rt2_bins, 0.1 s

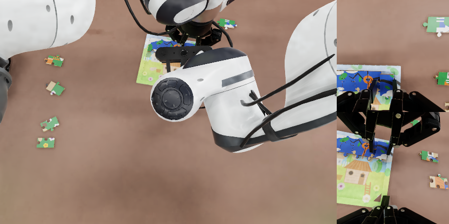R 361 -87 19, 44 -15 -88, -1 -99 16, 0. L 471 -76 25, 0 6 -100, -15 -99 -6, 30. Camera -4 -24 866, 33 0 -94, 3 -100 1

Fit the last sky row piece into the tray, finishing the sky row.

0 128 128 128 128 128 128 255 129 127 128 128 128 128 198
